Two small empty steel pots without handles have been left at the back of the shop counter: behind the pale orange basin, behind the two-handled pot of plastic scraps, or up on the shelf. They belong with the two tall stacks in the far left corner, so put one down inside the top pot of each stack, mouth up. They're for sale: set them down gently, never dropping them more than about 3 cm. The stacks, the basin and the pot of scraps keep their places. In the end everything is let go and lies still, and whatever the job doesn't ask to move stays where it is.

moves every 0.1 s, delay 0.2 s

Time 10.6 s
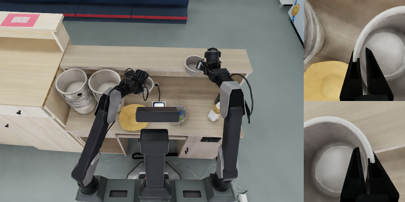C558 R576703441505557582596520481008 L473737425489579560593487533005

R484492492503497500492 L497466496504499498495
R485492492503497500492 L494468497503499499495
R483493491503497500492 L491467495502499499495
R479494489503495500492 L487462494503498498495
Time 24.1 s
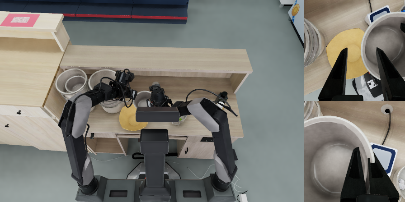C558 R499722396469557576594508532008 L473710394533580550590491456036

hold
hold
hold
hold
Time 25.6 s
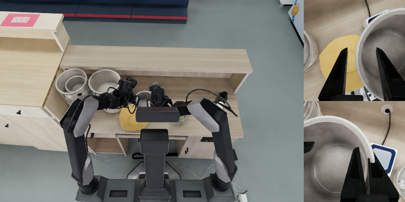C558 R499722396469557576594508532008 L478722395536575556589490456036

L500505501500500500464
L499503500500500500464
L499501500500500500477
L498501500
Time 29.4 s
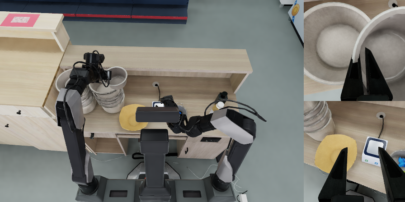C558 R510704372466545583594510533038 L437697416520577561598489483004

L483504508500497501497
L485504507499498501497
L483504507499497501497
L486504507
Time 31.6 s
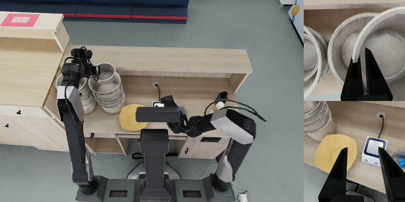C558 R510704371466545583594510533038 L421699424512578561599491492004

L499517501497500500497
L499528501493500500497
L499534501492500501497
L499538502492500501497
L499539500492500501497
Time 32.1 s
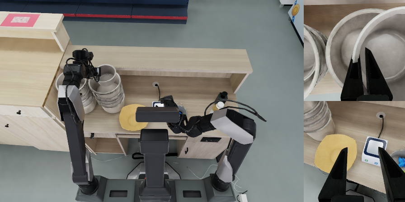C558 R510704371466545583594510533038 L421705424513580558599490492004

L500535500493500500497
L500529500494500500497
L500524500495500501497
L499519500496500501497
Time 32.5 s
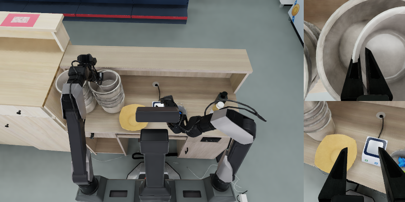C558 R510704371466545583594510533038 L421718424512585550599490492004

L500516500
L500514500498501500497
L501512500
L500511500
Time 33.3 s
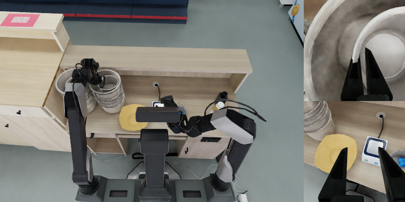C558 R510704371466545583594510533038 L421728425512588545599490492004

L499504499
hold
hold
hold
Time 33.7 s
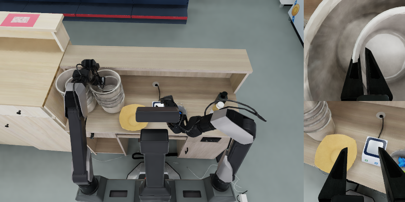C558 R510704371466545583594510533038 L421730425512588545599490492004

hold
L500501500499500500523
L500501500499500500523
L500501500499500500516
L500502499
hold
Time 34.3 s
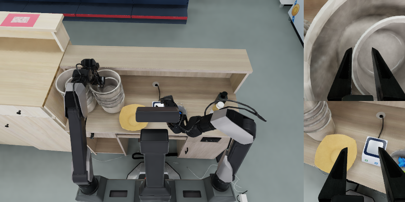C558 R510704371466545583594510533038 L420729425512588546599490492024

hold
hold
L500490500501500500500
L500481500503499500500
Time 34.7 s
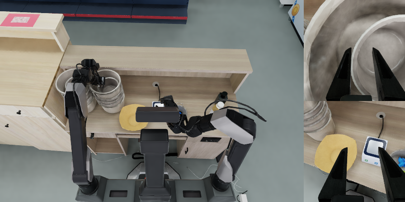C558 R510704371466545583594510533038 L420729425512589545599490492025

L499465499506499500500
L499453497508500500500
L498443492511499499500
L497442487512499499500
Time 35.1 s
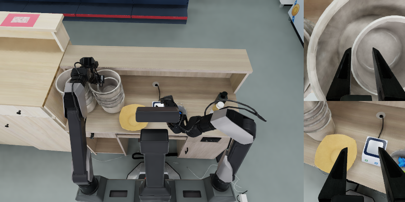C558 R510704371466545583594510533038 L420722424512587548599491492025

L495448479511499498508
L494454474511500498508
L494468477508499499511
L496478481506499499508
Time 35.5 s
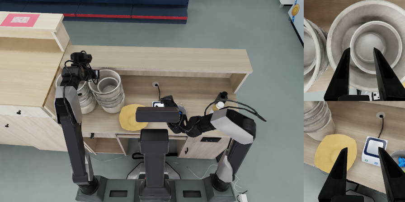C558 R510704371466545583594510533038 L419702419513579560599490491030

L499491490
L499499496
hold
hold
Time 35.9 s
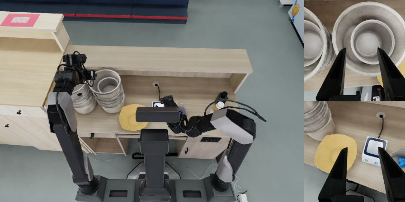C558 R510704371466545583594510533038 L418694413514574566599489491039

hold
hold
hold
hold
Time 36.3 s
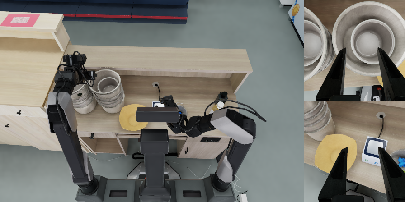C558 R510704371466545583594510533038 L418694413514574566599489491039

hold
hold
hold
hold
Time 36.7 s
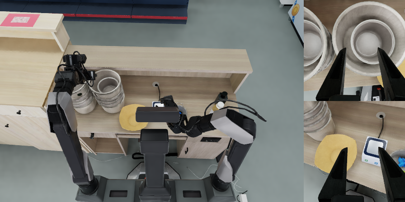C558 R510704371466545583594510533038 L418694413514574566599489491039

hold
hold
hold
hold
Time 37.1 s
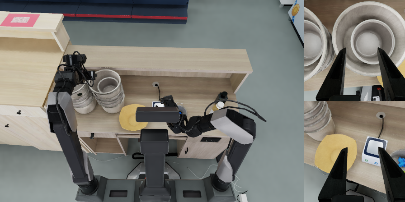C558 R510704371466545583594510533038 L418694413514574566599489491039

done
